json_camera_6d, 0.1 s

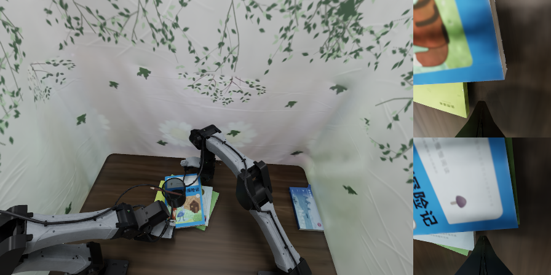R -5 181 873, -7 80 60, 13 -59 80, 0. L -204 329 774, 4 34 94, -13 93 -33, 0. Camera 826, 3 -68 -73
{"right": {"position": [-0.005, 0.181, 0.873], "rotation": [-0.988, -0.137, 0.066, 0.135, -0.585, 0.800], "gripper": 0.000}, "left": {"position": [-0.204, 0.329, 0.774], "rotation": [0.991, 0.107, -0.080, -0.128, 0.934, -0.335], "gripper": 0.000}}

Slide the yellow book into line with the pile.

{"right": {"position": [0.000, 0.199, 0.889], "rotation": [-0.991, -0.108, 0.085, 0.131, -0.557, 0.820], "gripper": 0.000}, "left": {"position": [-0.204, 0.329, 0.782], "rotation": [0.989, 0.132, -0.067, -0.147, 0.920, -0.364], "gripper": 0.000}}
